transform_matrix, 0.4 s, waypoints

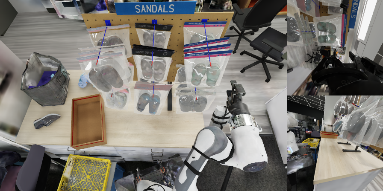R 265 -463 793, 88 -43 -19, 19 -3 98, 59. Camera 10 -1 1447, 48 -12 -87, -35 -94 -6
matrix: 0.431 0.192 0.882 0.265 0.901 -0.030 -0.434 -0.463 -0.056 0.981 -0.186 0.793; gripper: 0.059

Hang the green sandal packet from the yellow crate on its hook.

done
